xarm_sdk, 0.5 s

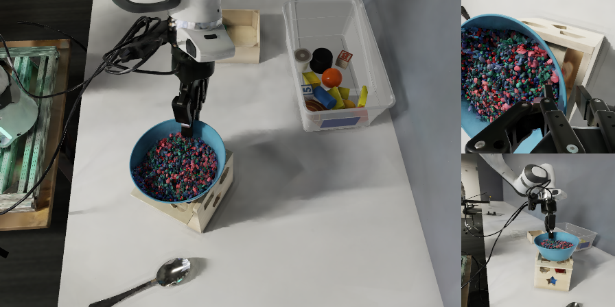R 484 -217 183, -12 -43 -90, 32 84 -44, 30. Camera 530 -640 884, 3 46 -89, 100 -7 0
arm.set_servo_cartesian([483.6, -217.0, 182.8, -153.8, 2.1, 160.4])
arm.set_gripper_position(294)

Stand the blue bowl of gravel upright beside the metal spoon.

arm.set_servo_cartesian([486.1, -217.1, 185.4, -153.7, 2.2, 160.4])
arm.set_gripper_position(291)
